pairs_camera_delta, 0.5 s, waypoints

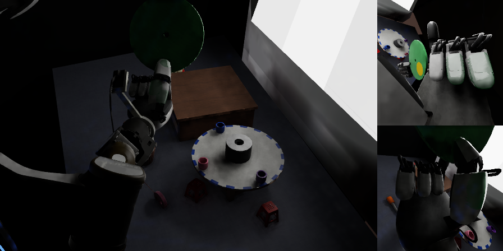R -50 -132 814, 59 -81 -5, 3 8 -100, 7, tips 30 89 67, 31 57 70, 19 75 5, 35 73 -7, 50 72 -24. L -5 -364 824, 86 45 24, 2 43 -90, 63, tips 37 -122 67, 38 -34 72, 19 -76 8, 34 -74 -5, 46 -74 -24. Camera 667, 0 -77 -64

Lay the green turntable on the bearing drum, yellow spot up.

R: position x=+0 y=+0 z=+0 grip=-7 | L: position x=-88 y=+77 z=-28 rotation rx=-22.3 ry=-1.5 rz=+34.7 grip=-3 index index_x=+0 index_y=+0 index_z=+0
